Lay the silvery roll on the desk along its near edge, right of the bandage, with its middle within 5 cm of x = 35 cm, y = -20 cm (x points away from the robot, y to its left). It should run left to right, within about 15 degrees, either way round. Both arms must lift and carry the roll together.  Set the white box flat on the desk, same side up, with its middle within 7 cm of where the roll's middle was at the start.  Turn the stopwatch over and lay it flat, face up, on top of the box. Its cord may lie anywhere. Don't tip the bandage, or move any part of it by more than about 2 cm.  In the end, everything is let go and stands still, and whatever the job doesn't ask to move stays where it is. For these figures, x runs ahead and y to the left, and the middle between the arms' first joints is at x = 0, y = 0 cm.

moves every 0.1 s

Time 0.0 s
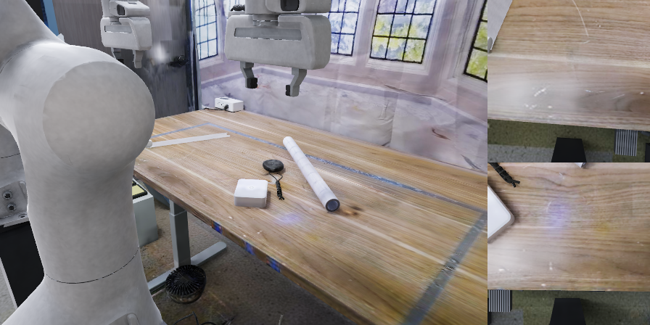C523 R512529395500600500569500428079e430444314 L423529485500600500572500431078e343444403

R503504504500498500500 L511504503500498500500
R506507508500496500500 L522508506500496500500
R510512513500494500500 L535513509500493500500
R513516517499492501500 L546518510499491501500
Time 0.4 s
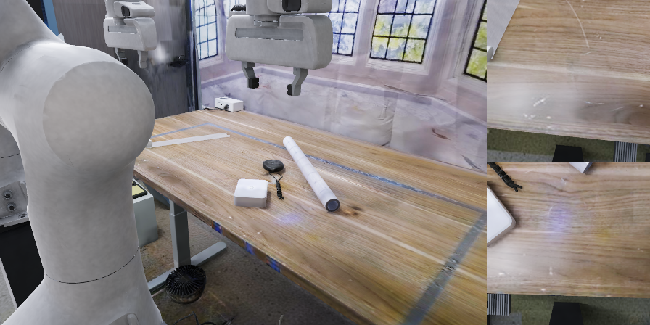C523 R513529396501600501571500430078e431443315 L427530487502600503575501434078e345443406

R515520520499491501500 L553521511497490501500
R513518517498493502500 L543518508496493501500
R515519519498493502500 L543519509496493501500
R517520521498492501500 L544518510496492501500
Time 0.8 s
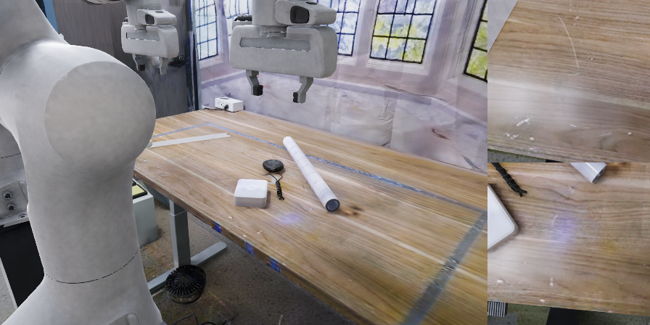C523 R516533399501600501575500434078e436441319 L437534490500600503578501438078e355439414

R520522524499490501500 L549518511497490500500
R517519520499491501500 L541515508497492500500
R518520520498491502500 L543517508497492500500
R519521521498491501500 L545519508497491499500
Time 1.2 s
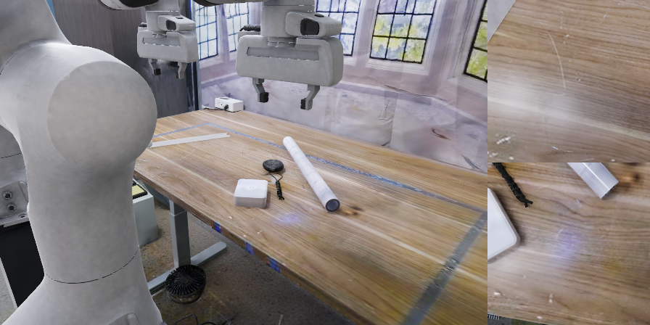C523 R520537405501600501581500441078e443438326 L449537493500600503583502445078e366437423

R520522523498490501500 L550520510497490499500
R517520519498491501500 L541517507497492499500
R518521520498491501500 L543518508497492500500
R519522521499490501500 L545519509497491500500
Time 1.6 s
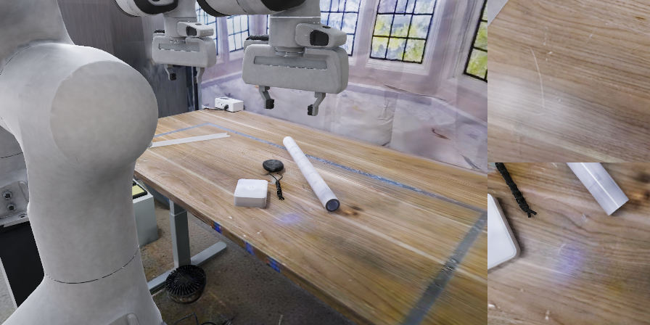C523 R524542410500600501585500448078e450437333 L460541496500600502587501451078e375437431

R521523523499489500500 L549519510498490500500
R518520519499492500500 L541517508498492500500
R518521520498492500500 L542519510499492500500
R519522521498491500500 L543520511499492501500
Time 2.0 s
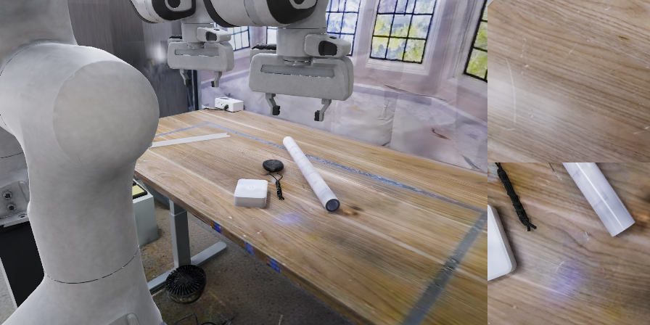C523 R528546415500600501589500455078e456437339 L471545498501600500591499458078e384439438

R520523523498489500500 L547520513500491501500
R518520519499491500500 L539517511500493501500
R518522519499491500500 L541519512500493501500
R519523520499491500500 L543520513500493502500
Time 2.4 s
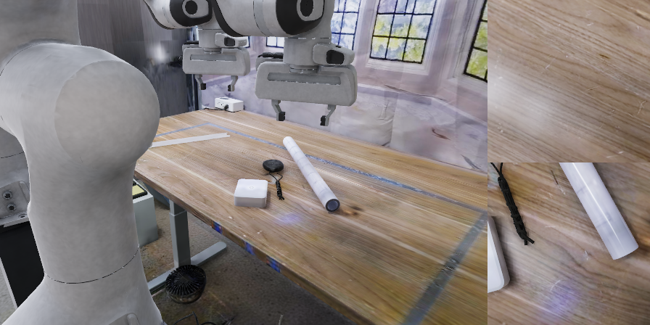C523 R532550420500600501593500462078e462438346 L482549501502600499594498466078e392443445

R520524522499490501500 L547520514501492502500
R517521519499492501500 L539518512501494502500
R518522521499491501500 L541519512501493502500
R518523522499491500500 L541520513500492502500
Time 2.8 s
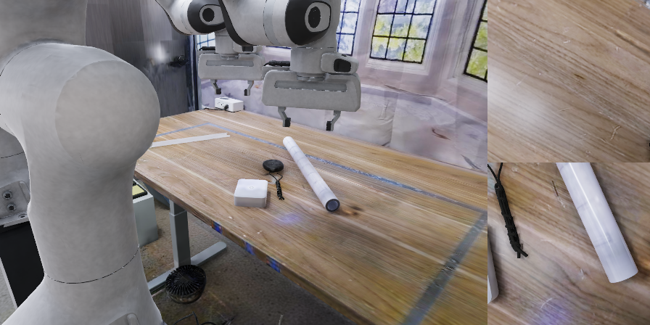C523 R536555425500600500596500470078e468439352 L494553504502600500596498472078e400448451

R520524524499490500500 L545520514500491502500
R516521520499492500500 L536517512500493503500
R517523521499492501500 L538518513501493503500
R518524522499491501500 L540519514501493504500
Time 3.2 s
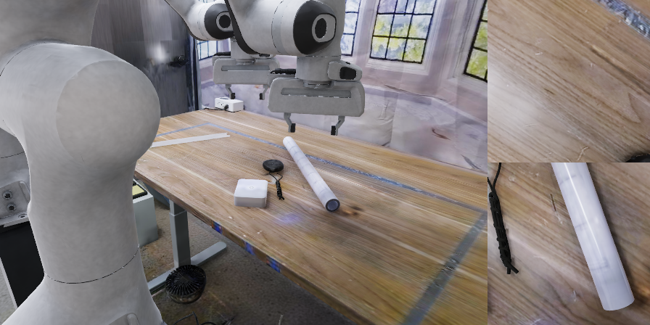C523 R540559430500600500598500478078e473442358 L505556506503600500598497479078e408454456

R519526524500490500500 L544520515501492503500
R516522520500492500500 L536517513501493503500
R514525520500491500500 L538519514501493503500
R513527519500490501500 L540520515501492503500
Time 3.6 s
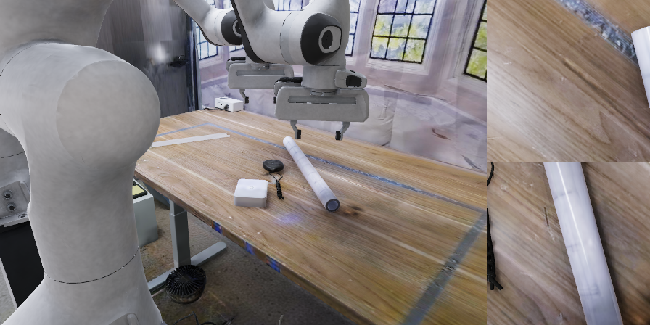C523 R544564434500600500599499486078e478445364 L515560509503600499599497486078e416462459

R514530520500489501500 L544520516501491503500
R511526517500491501500 L537517514501493503500
R510528516500492501500 L538521514501493503500
R509529514500492500500 L539525514502492503500
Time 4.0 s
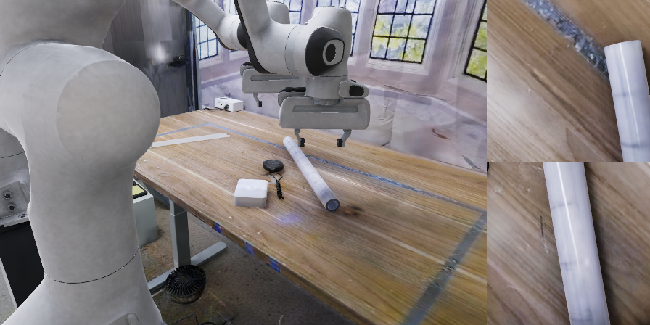C523 R547570438500600499600500495078e482449369 L526564512502600499600497494078e424472462

R509530514500491500500 L542528515502490503500
R507525511500493500500 L534524512502492503500
R506525509500493500500 L529529510502492503500
R506524507500493500500 L522531509502493502500
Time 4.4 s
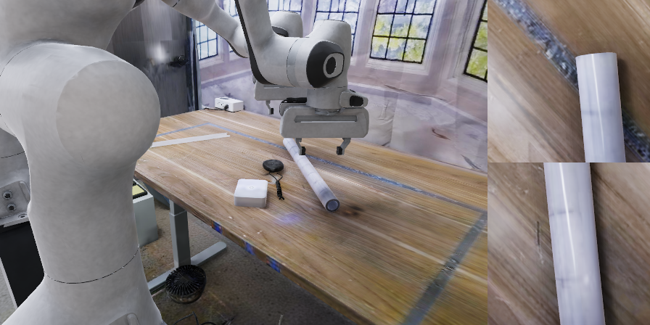C523 R548576440500600499600500502078e485452373 L535571514502600499600498501078e431484464

R505523506500493500500 L518531508502493502500
R505522505500493500500 L514529507501493502500
R505519505500494500500 L511523506501494502500
R505517504500495500500 L508519504501495502500
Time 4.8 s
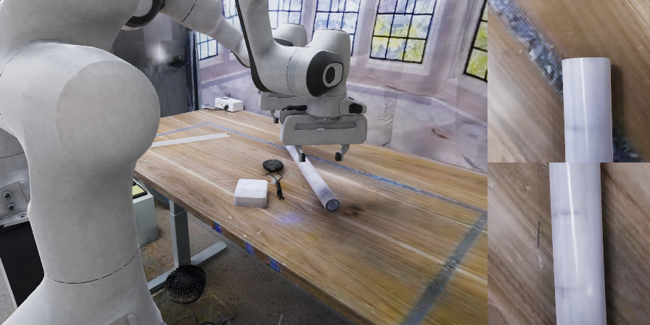C523 R548580440500600499600500507078e487454375 L538578516502600500600498507078e434492465

R505515504500496500500 L506516503501496502500
R505513503500496500500 L504514502501497502500
R505513503500497500500 L503513501501497502500
R504513503501497500500 L502513500501497502500
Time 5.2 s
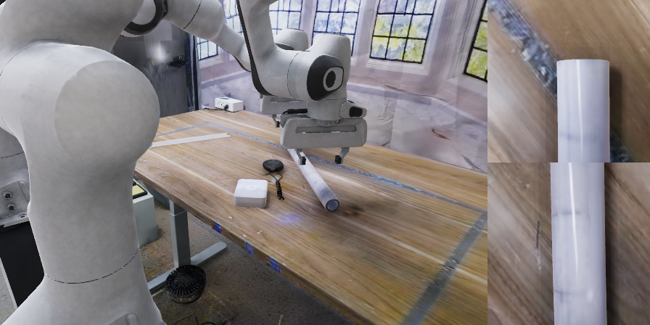C523 R548582441500600499600500509078e488455375 L539581516501600500600499509078e435496465

R504513503501497500500 L502514500501497502500
R504513503500497500500 L502513500501497502500
R503511502 L502511501501497502500
R504509503 L502508501
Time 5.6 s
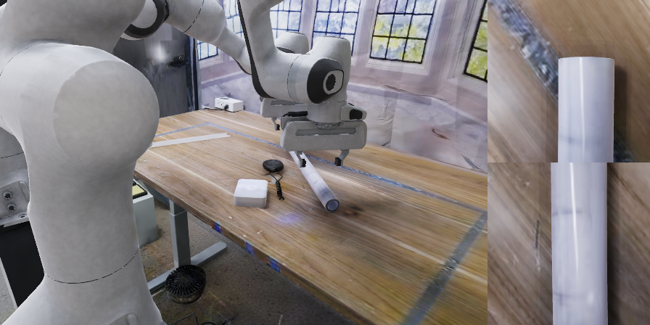C523 R548583441500600500600500510078e489455376 L539584516501600500599499511078e436498465

R504508503 L502506501
R504508503 L501505500
R503508502 L501504500
R503508502 L501505500
R503508502 L500505500
R503508502 L500505500
R503508502 L500505500
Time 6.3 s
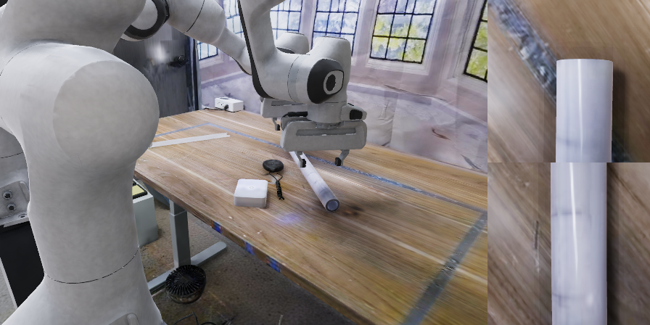C523 R548584441500600500599500510078e489456376 L540584517501600500599499511078e436498465

R503507502 L500505500
R503506502 L500505499
R502503501 L500505499
L501505499
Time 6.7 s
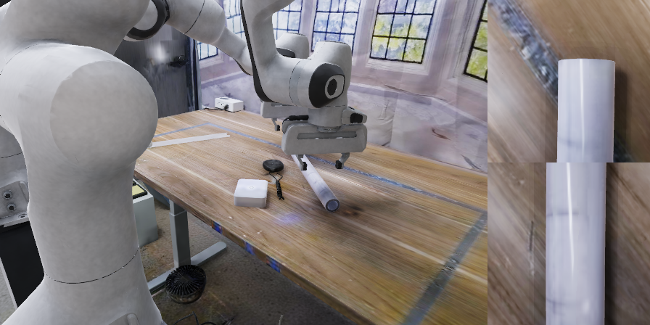C523 R549586441500600499599500512078e491457377 L539584516501600500599499512078e436498465

L501504500
R500498500 L501503500
R500497500 L501503500
R499498500 L500503500
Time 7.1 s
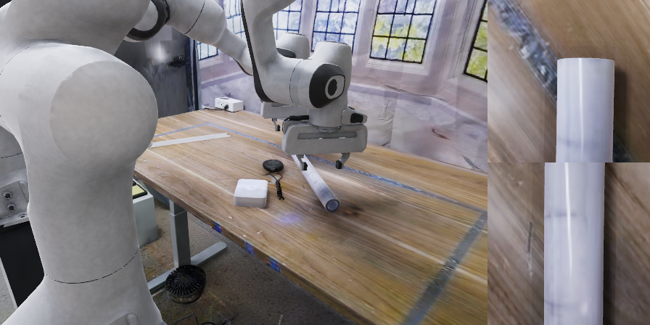C523 R549586442500600499599500512078e491457377 L540584516500600500599500512078e436499465

R499498499 L500503500
R499498499 L500503500
R499498499 L500503500
R499498499 L500503500
R499498499 L500503500
R499498499 L501503500
R499498499 L501502500
R499498499
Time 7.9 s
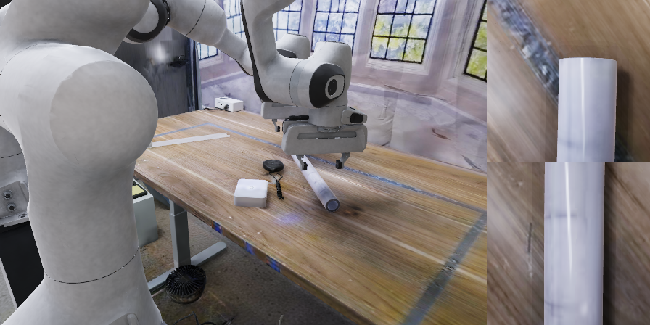C523 R549586442500600500599500512078e491457377 L540585516500600501599500512078e437500465

R499498499
R499498499
R499498499
R501508497 L504509499500501500500
R503517495500502500500 L508518497500502500500
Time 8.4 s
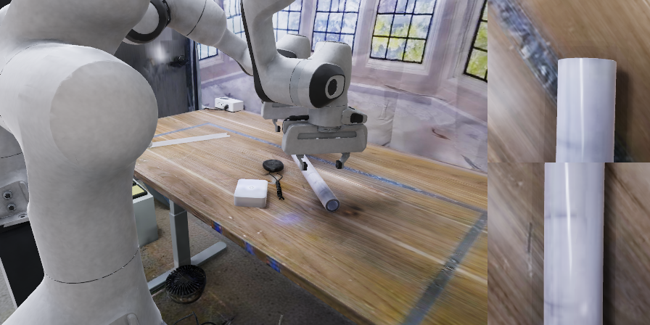C523 R550586442500600500599500512078e491458377 L540585516499600501599501512078e437501465

R504526494 L511527496
R504535494 L512533496500503499500
R503538496 L509534499
R502539498 L506532501
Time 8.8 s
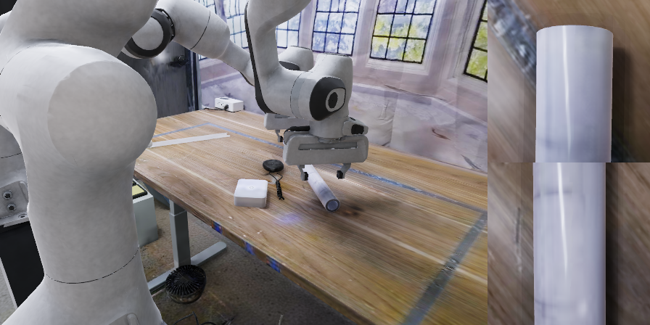C523 R550593440500600500599500510078e494461379 L542595514499600500599501511078e439509464

R502536500 L504528503
R503533502 L504525504
R505523503 L504516504
R505515504 L505508504
